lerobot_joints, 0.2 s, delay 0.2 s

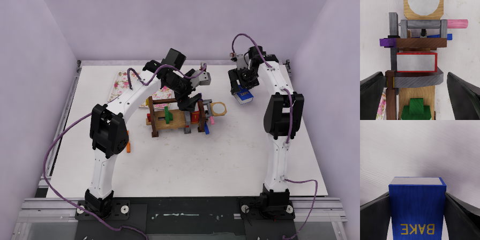R joints 2 134 122 -55 -14 -18, 517 -257 82, 37 24 -90, 40 -91 -8, 62. L joints -33 122 118 -54 33 39, 384 -28 177, 9 -70 -71, -99 -13 1, 86. Camera -189 24 952, 53 -1 -85, 0 -100 0
{"right_j1.pos": 2.4, "right_j2.pos": 134.2, "right_j3.pos": 121.8, "right_j4.pos": -55.1, "right_j5.pos": -13.6, "right_j6.pos": -17.9, "right_grip.pos": 72, "left_j1.pos": -33.0, "left_j2.pos": 121.5, "left_j3.pos": 117.7, "left_j4.pos": -54.1, "left_j5.pos": 32.5, "left_j6.pos": 39.5, "left_grip.pos": 100}

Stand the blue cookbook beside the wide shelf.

{"right_j1.pos": 5.4, "right_j2.pos": 127.9, "right_j3.pos": 126.5, "right_j4.pos": -63.4, "right_j5.pos": -13.8, "right_j6.pos": -0.2, "right_grip.pos": 24, "left_j1.pos": -33.0, "left_j2.pos": 121.5, "left_j3.pos": 117.7, "left_j4.pos": -54.1, "left_j5.pos": 32.5, "left_j6.pos": 39.4, "left_grip.pos": 100}
